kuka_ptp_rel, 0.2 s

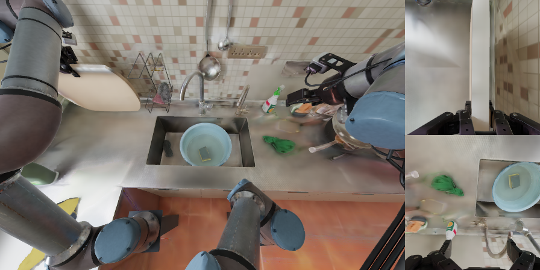R joints 44 -126 111 -94 -70 -41, 376 -347 615, 47 2 -88, 1 100 2, 88. L joints 104 -59 50 -87 -91 109, 677 581 547, 11 -1 -99, 99 -7 11, 28. Camera 67 2 966, 49 -2 -87, -4 -100 0

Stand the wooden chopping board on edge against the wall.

R: GRIP(87.6)
L: PTP_REL {A1 -0.01, A2 -0.05, A3 0.28, A4 -0.24, A5 0.01, A6 -0.01}
L: GRIP(0.2)
